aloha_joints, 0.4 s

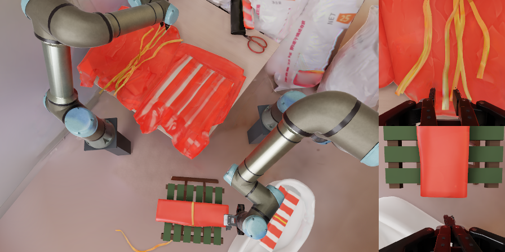R joints 225 -66 119 -145 -90 235, -455 -190 392, 0 0 -100, 99 -16 0, 1. L joints 46 -59 88 -119 -91 -4, 564 83 500, 0 0 -100, 63 77 0, 29. Camera -316 18 1514, 28 -2 -96, -9 -100 -1
[0.801, -1.035, 1.534, -2.077, -1.583, -0.074, 0.34, 3.930, -1.144, 2.083, -2.524, -1.571, 4.104, 0.02]

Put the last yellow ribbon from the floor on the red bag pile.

[0.714, -1.301, 1.689, -1.969, -1.580, -0.299, 0.34, 3.930, -1.144, 2.083, -2.524, -1.571, 4.104, 0.02]
